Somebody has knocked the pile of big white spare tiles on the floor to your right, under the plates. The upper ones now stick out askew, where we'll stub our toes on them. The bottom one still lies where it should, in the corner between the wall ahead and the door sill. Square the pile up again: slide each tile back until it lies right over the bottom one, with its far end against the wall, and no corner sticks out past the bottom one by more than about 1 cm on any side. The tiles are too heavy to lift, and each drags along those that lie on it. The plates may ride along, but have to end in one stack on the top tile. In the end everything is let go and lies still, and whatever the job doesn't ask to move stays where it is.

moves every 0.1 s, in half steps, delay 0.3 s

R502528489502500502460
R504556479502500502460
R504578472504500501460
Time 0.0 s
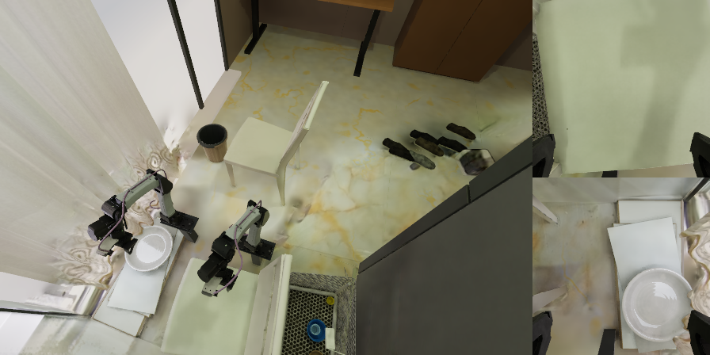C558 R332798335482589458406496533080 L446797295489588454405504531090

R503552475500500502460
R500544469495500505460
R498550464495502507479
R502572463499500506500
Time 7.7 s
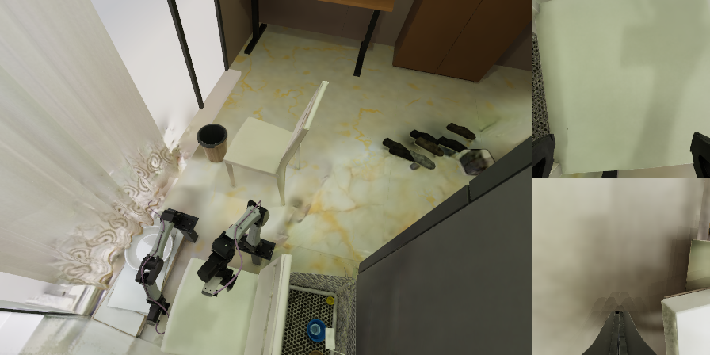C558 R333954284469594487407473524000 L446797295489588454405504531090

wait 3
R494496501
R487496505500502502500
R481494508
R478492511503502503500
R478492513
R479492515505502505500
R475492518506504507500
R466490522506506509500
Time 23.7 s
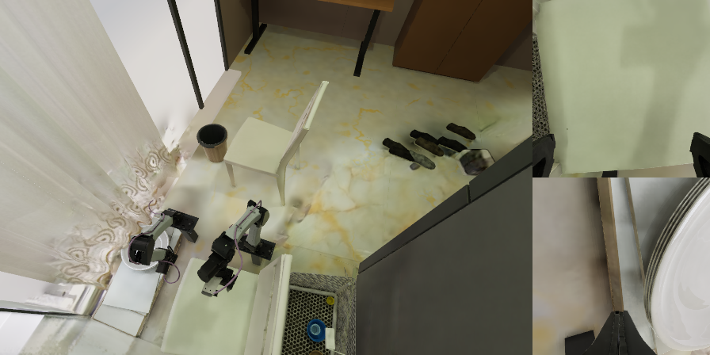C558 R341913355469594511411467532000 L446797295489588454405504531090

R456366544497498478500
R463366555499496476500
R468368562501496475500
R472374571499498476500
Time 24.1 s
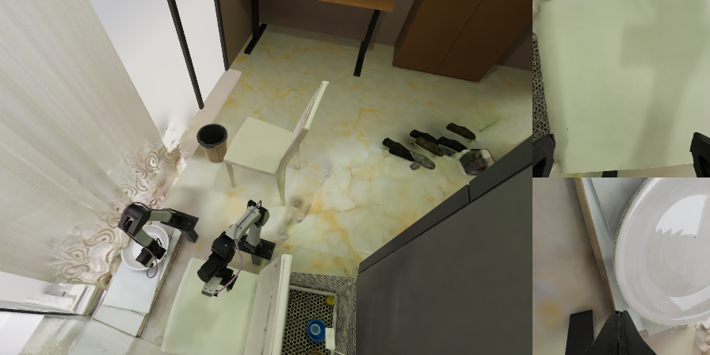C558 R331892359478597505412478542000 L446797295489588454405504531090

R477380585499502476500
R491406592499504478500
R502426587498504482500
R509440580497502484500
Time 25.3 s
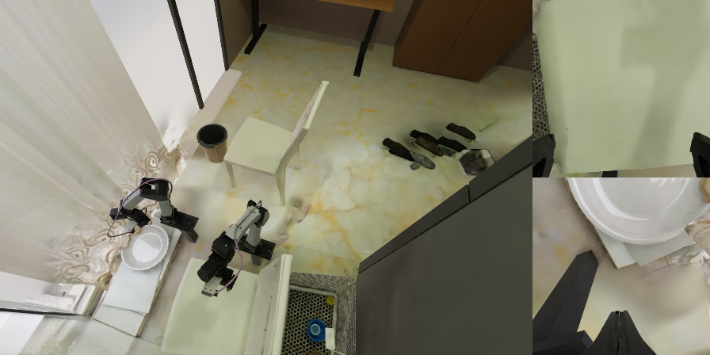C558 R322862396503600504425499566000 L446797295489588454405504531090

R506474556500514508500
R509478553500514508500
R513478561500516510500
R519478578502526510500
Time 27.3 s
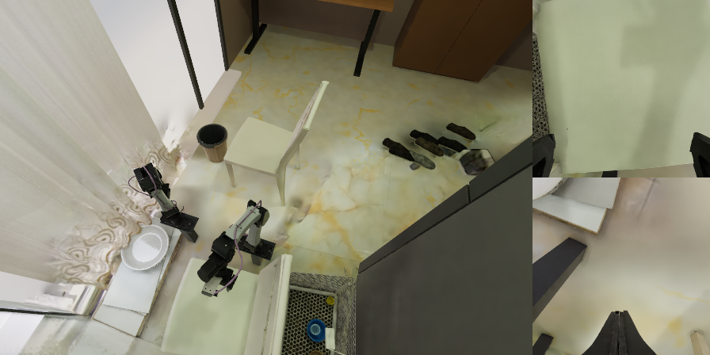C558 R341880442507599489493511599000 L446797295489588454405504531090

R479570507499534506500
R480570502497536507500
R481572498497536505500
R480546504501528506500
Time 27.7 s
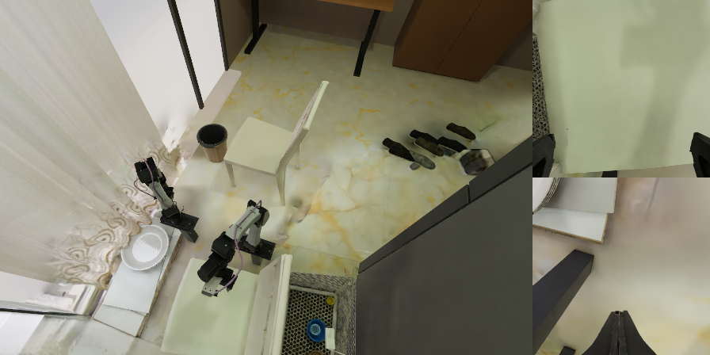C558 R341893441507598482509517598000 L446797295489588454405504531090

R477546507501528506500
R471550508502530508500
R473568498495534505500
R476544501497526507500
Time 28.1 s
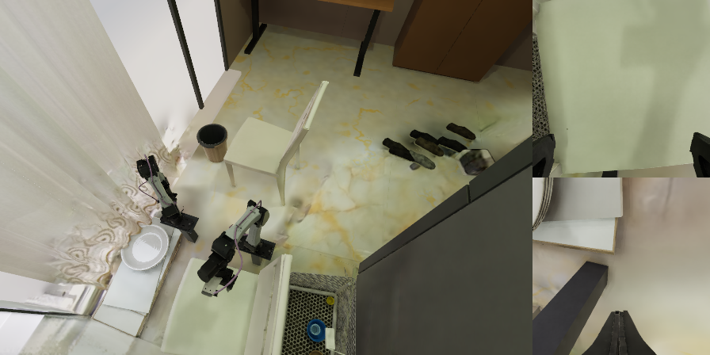C558 R341904437506597475523523595000 L446797295489588454405504531090

R470544504496528501500
R462546504495530497500
R463552500492528493500
R463554481485528489500
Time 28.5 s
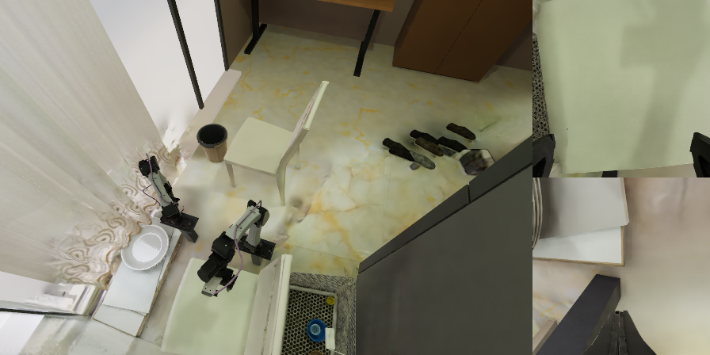C558 R340915432504595468535528589000 L446797295489588454405504531090

R462548477485528489500
R463544479485528489500
R474520483488522492500
R476510485488520492500
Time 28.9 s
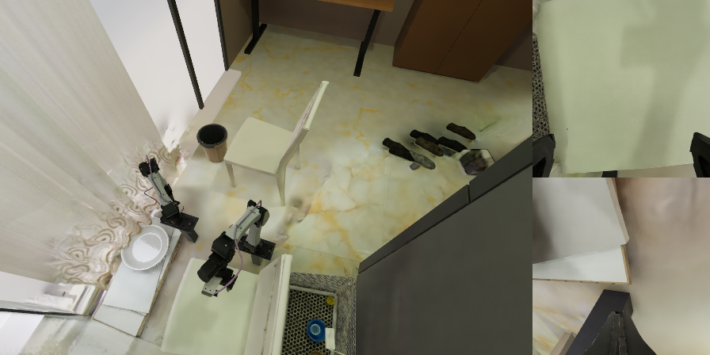C558 R336927430505592462548531582000 L446797295489588454405504531090

R480506484488518492500
R480510482486516491500
R482506483488514492500
R483500485489512494500
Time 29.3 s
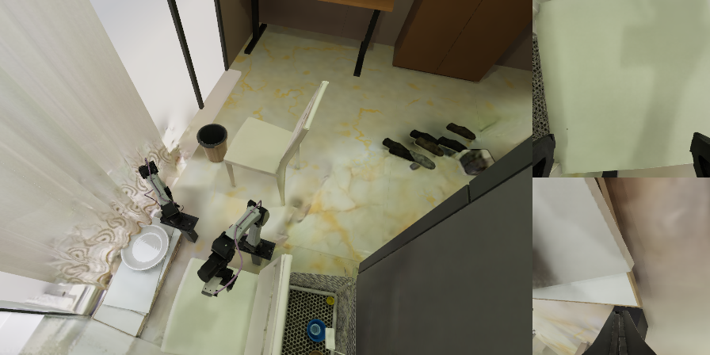C558 R334933428505590457557533575000 L446797295489588454405504531090

R485496487490510494500
R487496486490510494500
R487496486490508494500
R487496486491508496500
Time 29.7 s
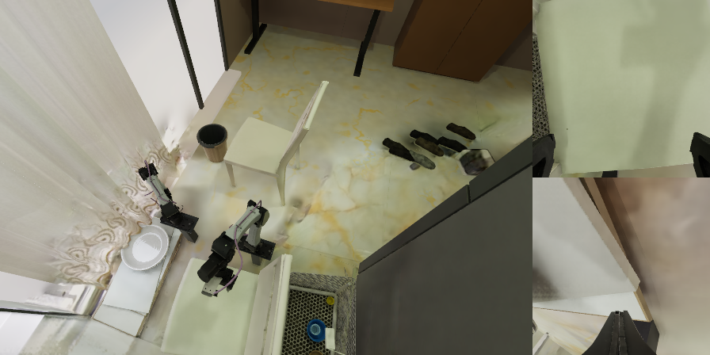C558 R332937427505588454562533571000 L446797295489588454405504531090

R488492490491506496500
R490486492493504497500
R491482496494504499500
R491480498
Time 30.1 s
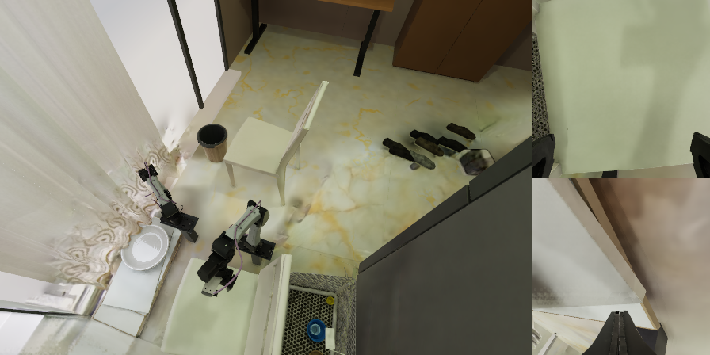C558 R331940425506587451565534568000 L446797295489588454405504531090

R491482498
R491482498
R492484500
R491486504
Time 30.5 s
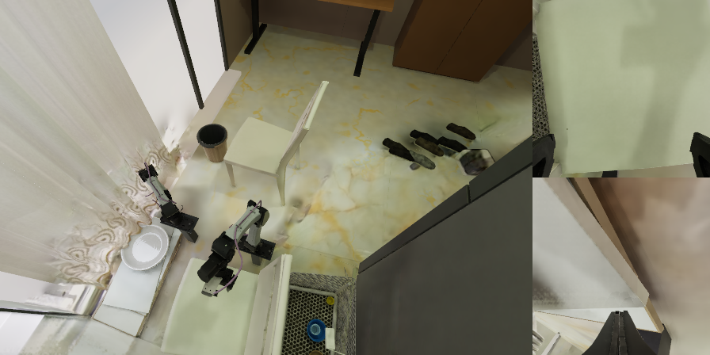C558 R331940424505586450566535567000 L446797295489588454405504531090

R490488508
R490492512
R492494512
R497498505
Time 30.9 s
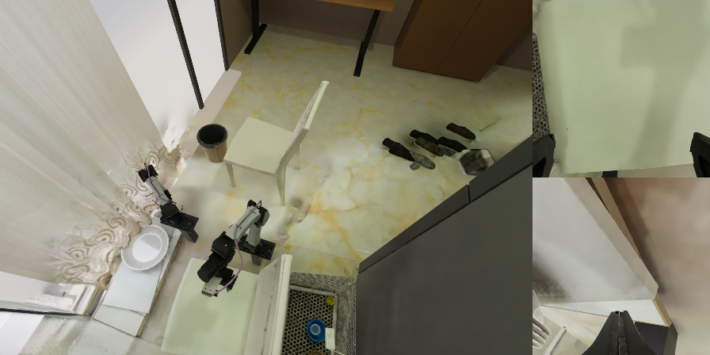C558 R331938423506585447567536565000 L446797295489588454405504531090

hold
hold
hold
R493510497500498498500
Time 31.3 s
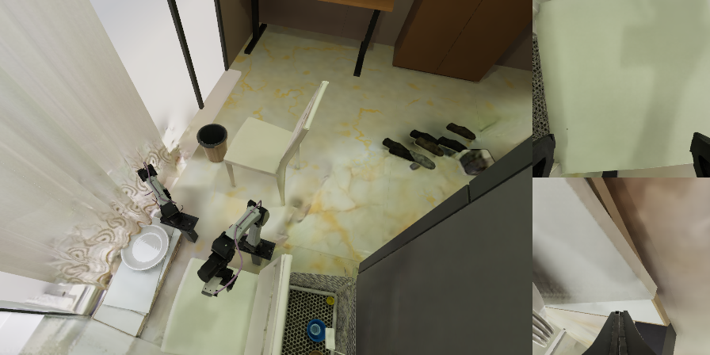C558 R330937424505585448567536566000 L446797295489588454405504531090

R486518493497498497500
R483524489497498495500
R486532485494500493500
R505530476492502491500
R517526474492502491500
R526524478496500491500
R528528486500498490500
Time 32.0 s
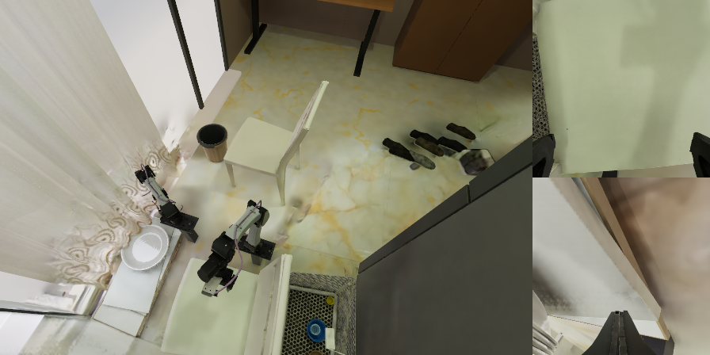C558 R324940426506586450565535567000 L446797295489588454405504531090

R534534489504496489500
R540540494508494488500
R541542501512492487500
R541546508516492488500
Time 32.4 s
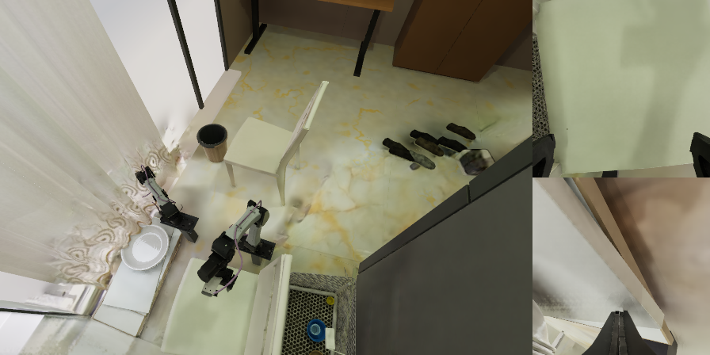C558 R327942424509585448566534567000 L446797295489588454405504531090

R547552508517490486500
R555556509521488483500
R563556507520486479500
R572556503519486475500
R580556499519484473500
R589556495518482470500
R598554491520482467500
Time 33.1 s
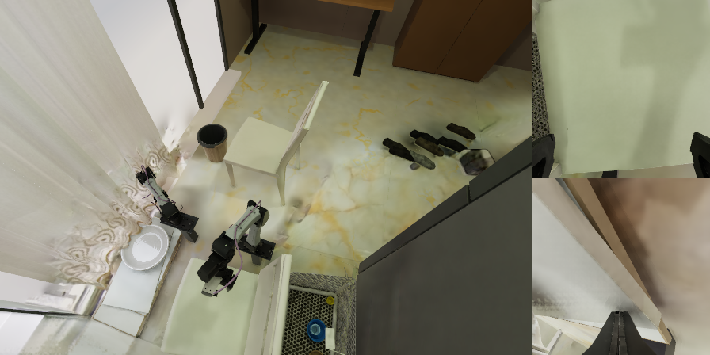C558 R328942423510585449566533567000 L446797295489588454405504531090

R604554490519480465500
R602552488520484467500
R596552490520486471500
R500500500500500500500
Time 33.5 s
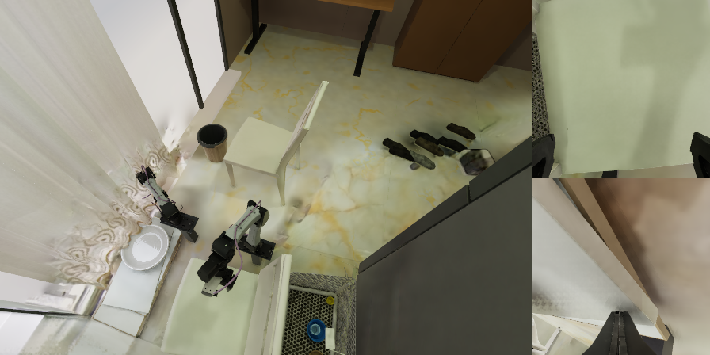C558 R330942423514585449566530568000 L446797295489588454405504531090

R500500500500500500500
R487504507
R487504507
R493504504
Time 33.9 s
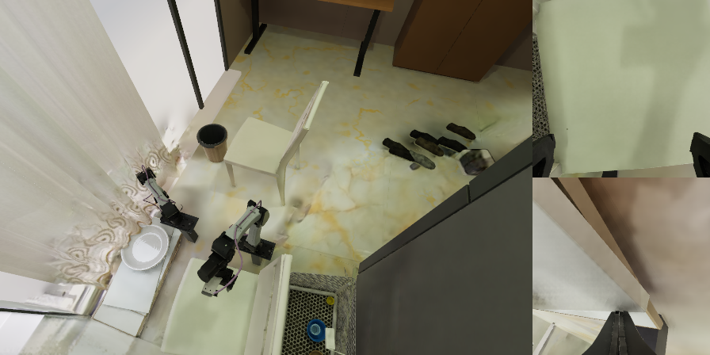C558 R333942422518585450566527570000 L446797295489588454405504531090

hold
R498504500
R498504502
R498504502
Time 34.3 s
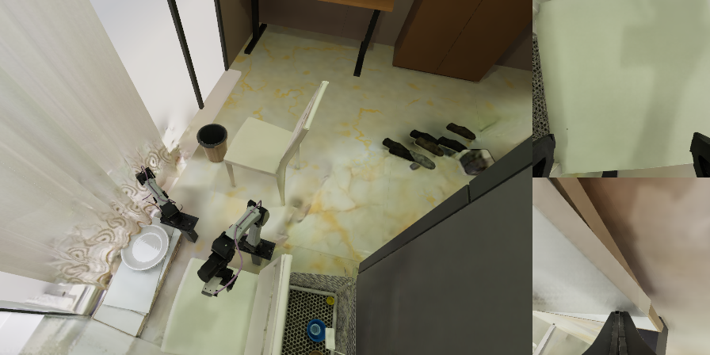C558 R331942423517585450566528570000 L446797295489588454405504531090

R499494515501500504514
R497484525500500508506
R492486541499500523500
R487494556502500536500
R487500556499498545500
R485506552500496549500
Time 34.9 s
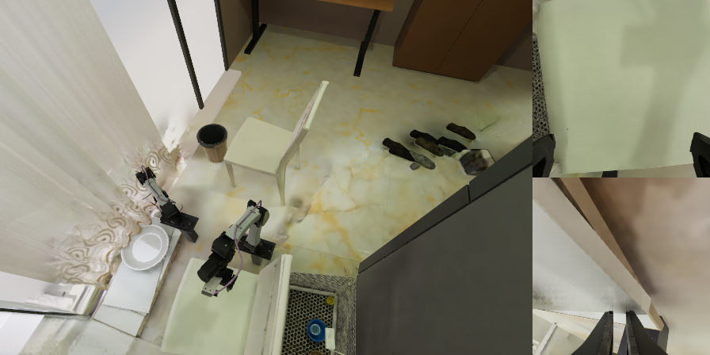C558 R331941425514585449566530569002 L446797295489588454405504531090

R476524542505492552500
R475542526507490554500
R478562501509490551500
R485574479508490545500
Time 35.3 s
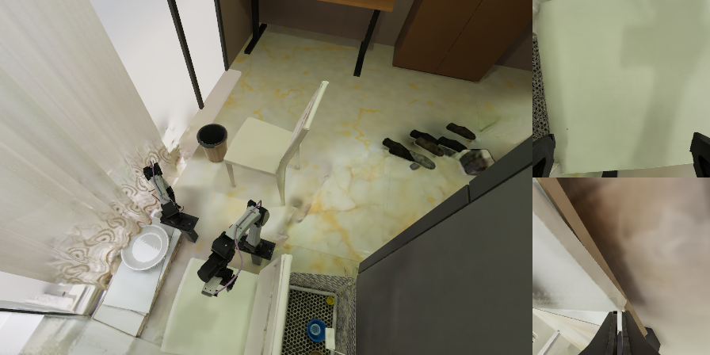C558 R330941433495585448561543566002 L446797295489588454405504531090

R487558478507492533500
R484542481508494527500
R477534487509496521500
R479528486508498517500
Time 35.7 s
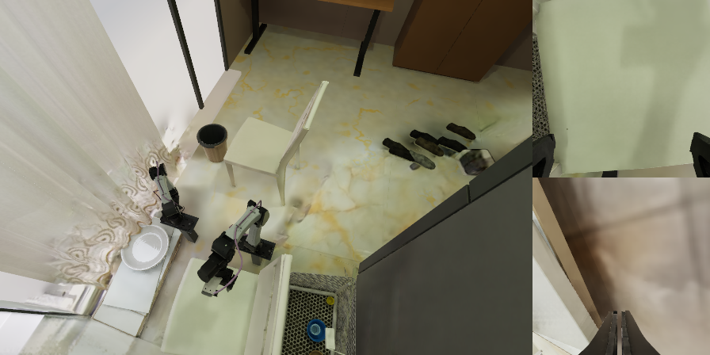C558 R328950432480584450549553569002 L446797295489588454405504531090

R483526479504498511500
R489520478502500508500
R491518479
R497518476
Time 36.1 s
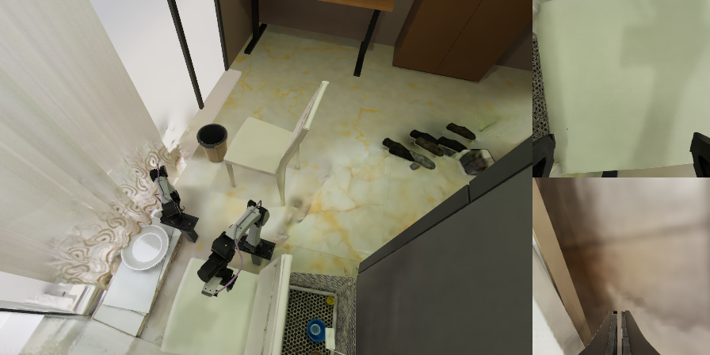C558 R325953431475584452545554572002 L446797295489588454405504531090

R500518473
R502518473
R503520475
R504520479
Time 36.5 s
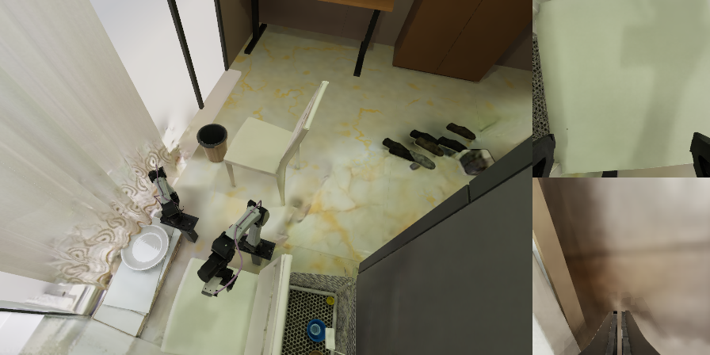C558 R323954430474584453544554572002 L446797295489588454405504531090

R504520481
R504520483
R504522483
R504522483
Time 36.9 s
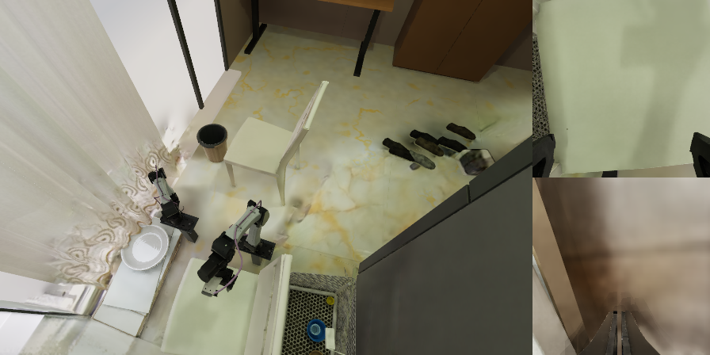C558 R323955429473584453544554572002 L446797295489588454405504531090

R505520485
R505520485
R508518482
R508518482
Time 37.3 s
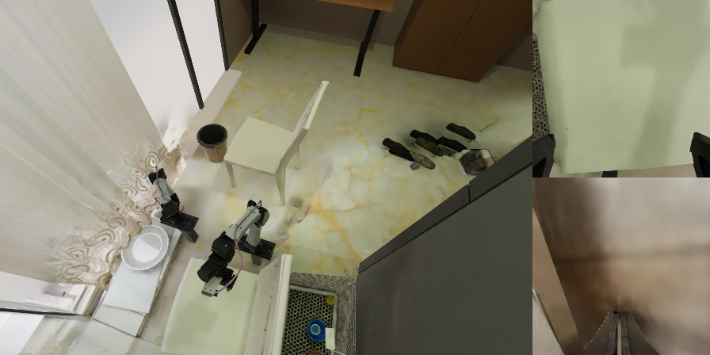C558 R323956429473584453544554571002 L446797295489588454405504531090

R508518482
R508518482
R510518481
R509518484
R507518484
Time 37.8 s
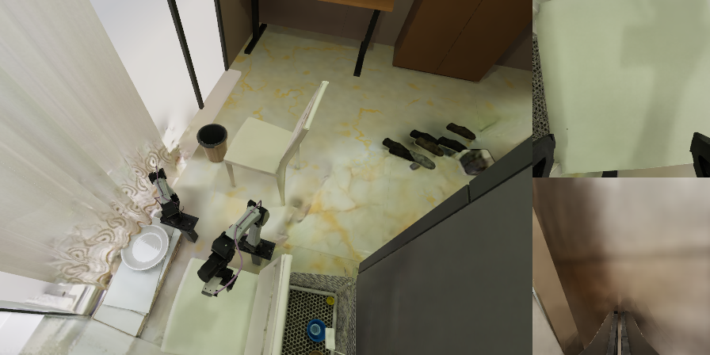C558 R323956429473583452544555571002 L446797295489588454405504531090

R509518484
R507518486
R507518486
R507518486
R507518486
R507518486
R519522457495496497506
R531524426486494493506
R533524423486494493505
R538526412484494491506
R546530398481492490506
R552530382477492487509
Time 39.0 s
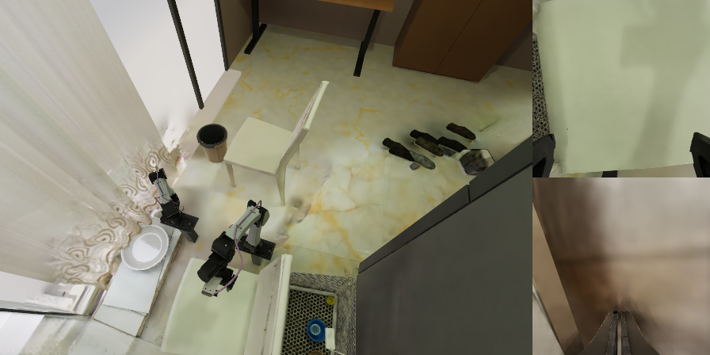C558 R323956429473583452544555571002 L446797295489588454405504531090

R558532371476490485508
R555530376478490484509
R500500500500500500506
R500500500500500500505
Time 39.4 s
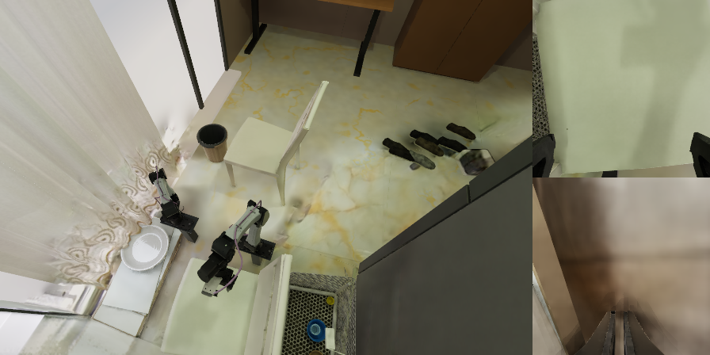C558 R322956428471582451543557570009 L446797295489588454405504531090

R508508498500500500505
R507510494
R507510494
R507510494
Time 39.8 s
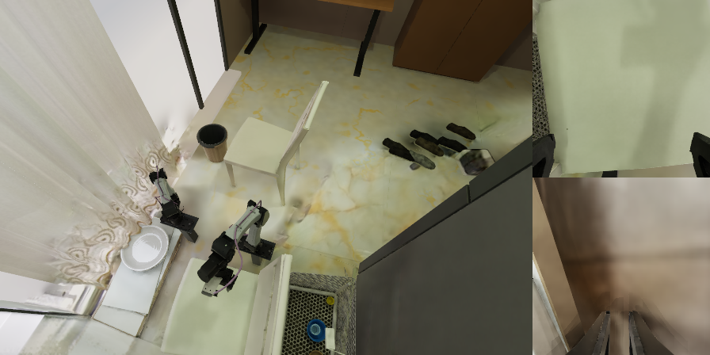C558 R322955429471582451543557570012 L446797295489588454405504531090

R509510494
R513524477500496498500
R518538461502492498500
R521546455503490497500
R523554446505486497500
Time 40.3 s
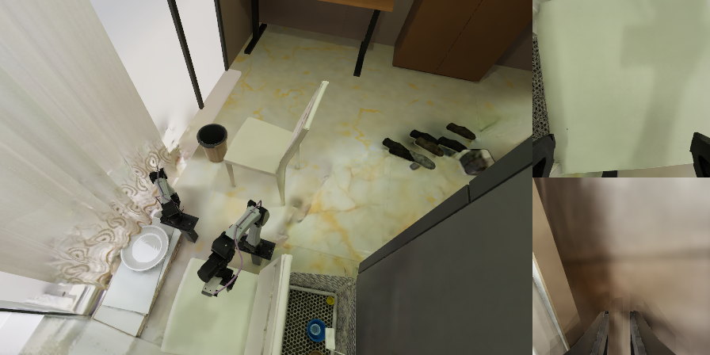C558 R322955429470582451544558569013 L446797295489588454405504531090

R526558441507486496506
R529562434505484495506
R525560437507484496509
R522556442507484496509
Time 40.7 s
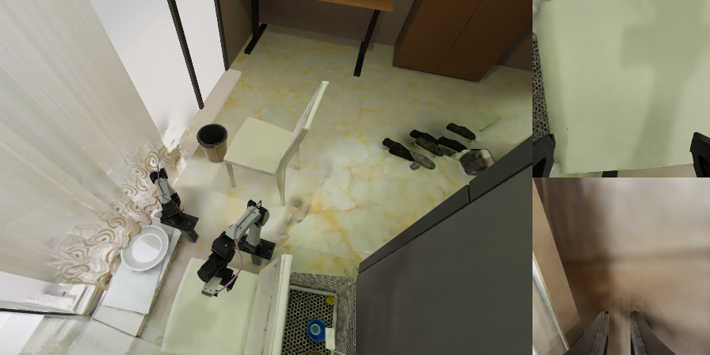C558 R322955429469581450543559568013 L446797295489588454405504531090

R522556442507486496512
R520554442509486496510
R520554442509486496512
R519554445509486494510
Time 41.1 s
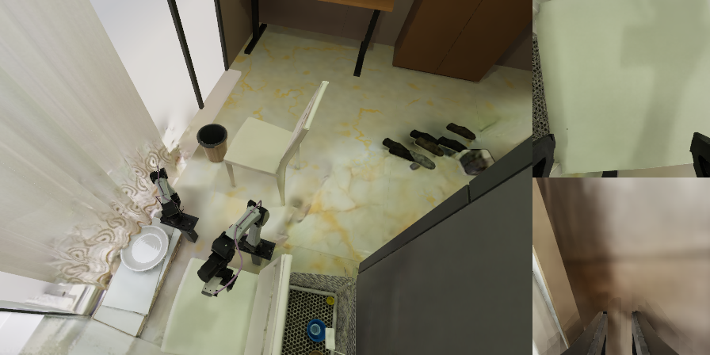C558 R322955429469581450543559568016 L446797295489588454405504531090

R519554445509486494512
R519554445509486494510
R519554445509486494512
R519554447509486494511
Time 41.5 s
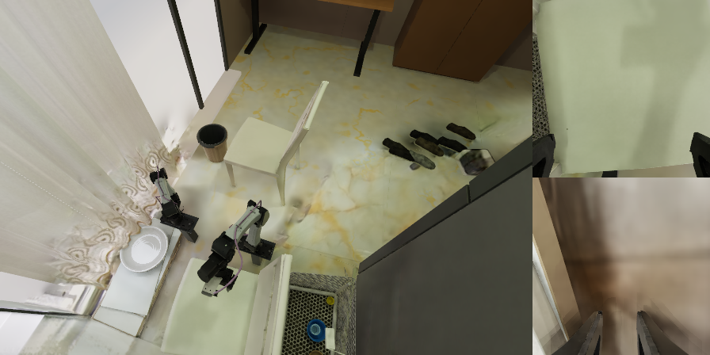C558 R322954428468580450542559569023 L446797295489588454405504531090

R519554447509488494513
R519554447509488494511
R518554449509488494512
R520554449509486494510
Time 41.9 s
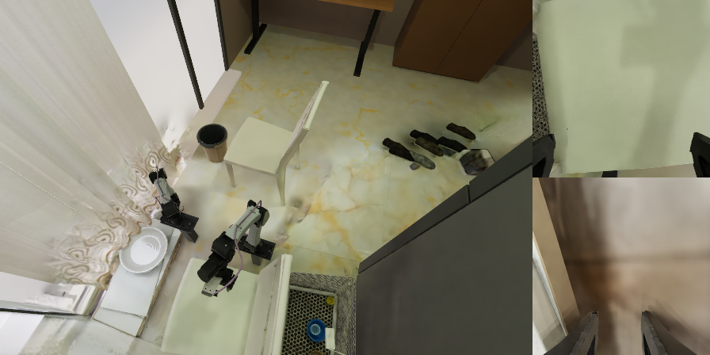C558 R321954427468580450542559569029 L446797295489588454405504531090

R518554449509486494513
R518554449511486496511
R518552451511486496513
R518554451511486496510
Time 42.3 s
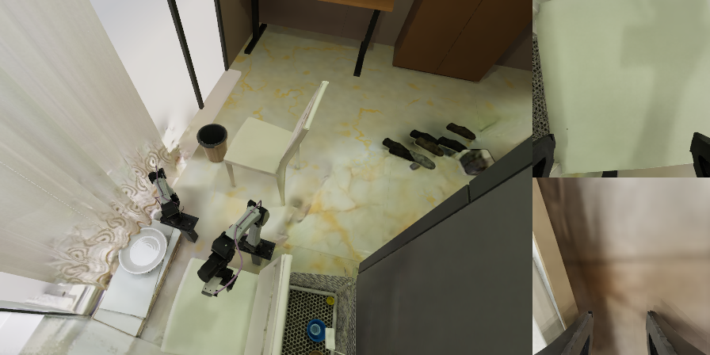C558 R321953427468580450543559568035 L446797295489588454405504531090

R519554453509484496513
R519554453511484496510
R519554453511484496512
R519554453511484496510
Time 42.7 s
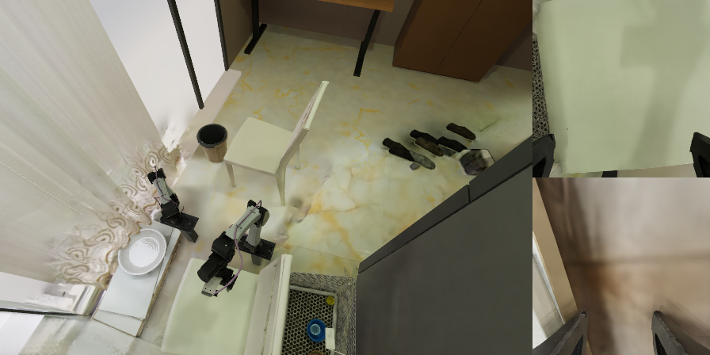C558 R320953426468580450544559568043 L446797295489588454405504531090

R520554451511482496512
R519554453512482497510
R519554453511482496512
R519554453514484497510
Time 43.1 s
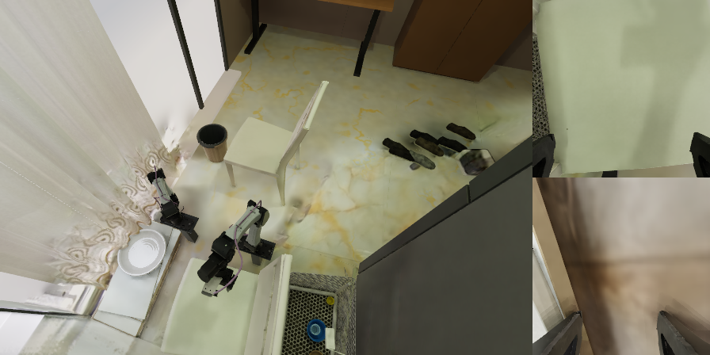C558 R320952426468580450544560567051 L446797295489588454405504531090

R519554455514484497509
R519556455512484497507
R515536472509488496500
R508518490505492497500
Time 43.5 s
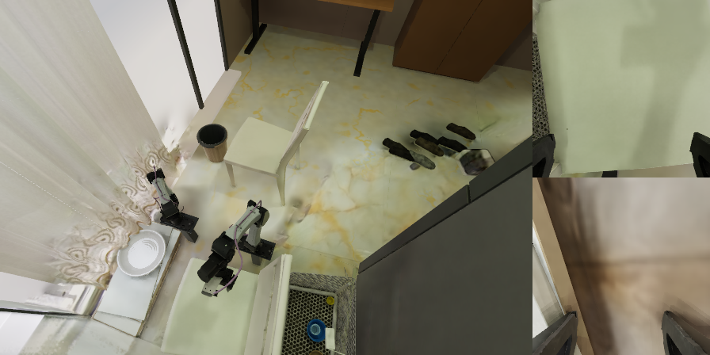C558 R320952426468581450544559568056 L446797295489588454405504531090

R510520488505492497500
R513524483505492495500
R514526481505492497500
R514526481505490497500
R514526481505490497500
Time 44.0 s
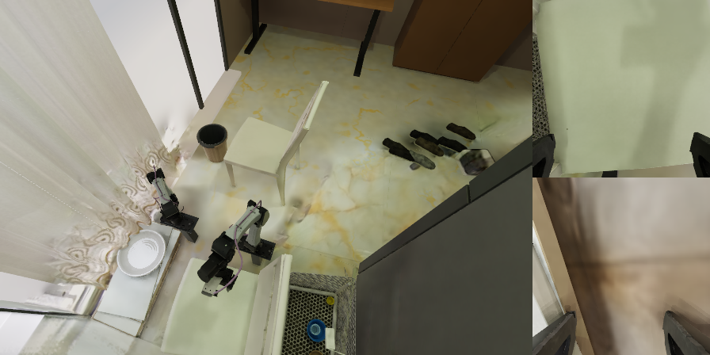C558 R320952426468581450544559567057 L446797295489588454405504531090

R514526481505490497500
R514526481507490496500
R514526481507492496500
R514526481507492496500
R514526481507492496500
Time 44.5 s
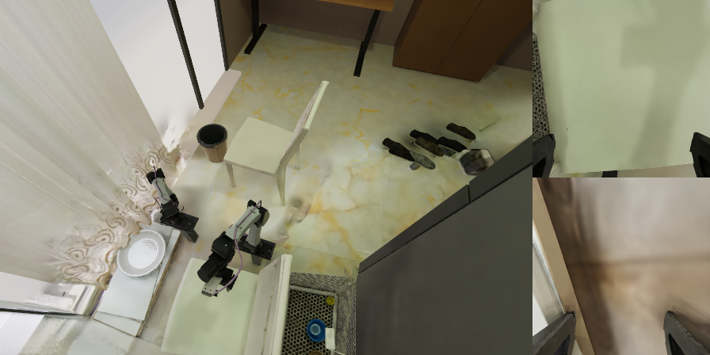C558 R320952426468580450544559567058 L446797295489588454405504531090

R514526481507490496500
R514526481507490496500
R514526481507492496500
R512516489503496497500
R510508498500500500500
R513502501
R517498502500498498496
R518500500507486503460
R520502496511478506460
R516504488513472512472
R515506483515468513490
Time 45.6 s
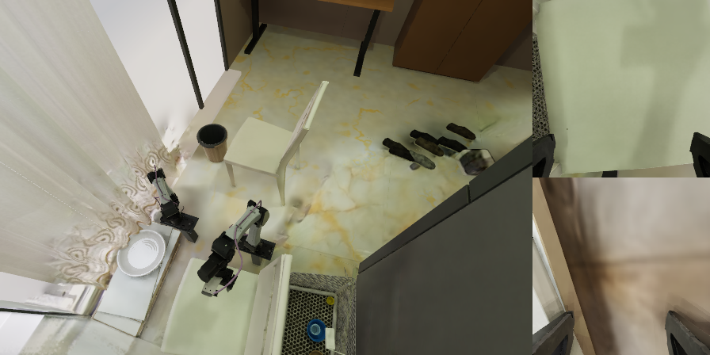C558 R320952426467580450543560567039 L446797295489588454405504531090

R510512481517468515495
R506516478518468517500
R499514478513476514500
R495512478510486508500
